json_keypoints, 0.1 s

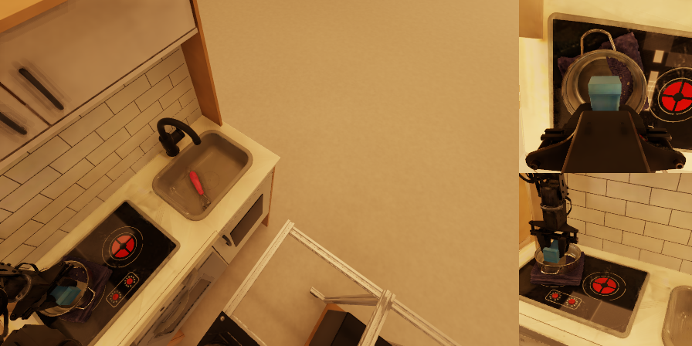R 310 83 66, 2 2 -100, 15 -99 -1, 29. Camera 10 -137 567, 29 -36 -88, -78 -62 0
{"arm": {"points": [306.8, 81.2, 186.0, 305.8, 107.2, 66.3, 313.2, 58.9, 65.7]}}

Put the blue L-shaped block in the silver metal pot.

{"arm": {"points": [310.1, 84.0, 173.7, 309.4, 95.6, 53.9, 312.4, 75.8, 53.6]}}
